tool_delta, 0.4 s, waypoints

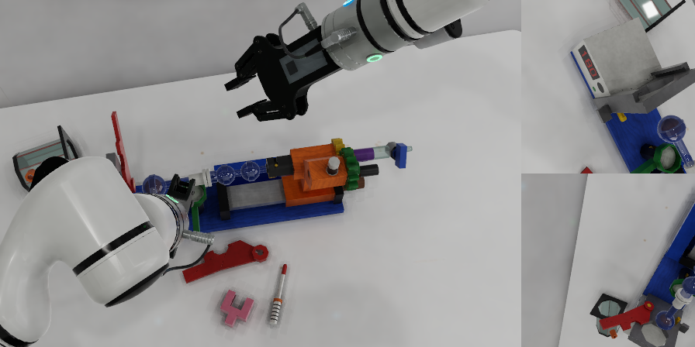R -18 524 363, -67 74 8, 40 45 -80, 25. L -94 641 275, 2 89 45, 27 -43 86, 21. Camera 785, 0 89 46, 100 0 0

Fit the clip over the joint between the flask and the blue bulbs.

R500500500500500500501 L485454482477495543501
